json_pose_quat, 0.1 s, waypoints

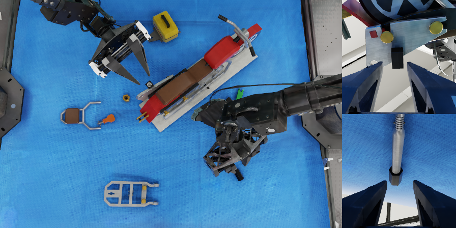R -144 -189 34, -45 -28 -85, 55 -84 -1, 28. L 55 57 132, -77 -64 1, 63 -75 20, 25. Camera -141 5 675, 19 -3 -98, 1 -100 4
{"right": {"position": [-0.144, -0.189, 0.034], "rotation": [0.072, 0.921, 0.276, -0.264], "gripper": 0.028}, "left": {"position": [0.055, 0.057, 0.132], "rotation": [0.308, 0.683, 0.172, -0.639], "gripper": 0.025}}

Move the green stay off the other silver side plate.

{"right": {"position": [-0.119, -0.181, 0.054], "rotation": [0.021, 0.882, 0.412, -0.228], "gripper": 0.030}, "left": {"position": [0.071, 0.068, 0.132], "rotation": [0.309, 0.683, 0.172, -0.639]}}
